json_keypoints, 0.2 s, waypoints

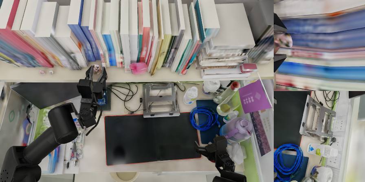R 356 -344 223, 78 18 -60, 25 -97 3, 107. L 588 152 530, 99 -13 -12, -13 -99 0, 41. Camera 145 5 1295, 41 -1 -91, -3 -100 0
{"right": {"points": [262.6, -365.6, 294.8, 340.4, -282.3, 221.3, 372.0, -404.8, 224.8]}, "left": {"points": [469.7, 167.3, 543.7, 584.0, 121.8, 529.5, 591.9, 182.5, 529.8]}}

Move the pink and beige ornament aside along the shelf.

{"left": {"points": [470.0, 200.8, 543.7, 584.8, 158.9, 529.5, 591.6, 213.2, 529.7]}}
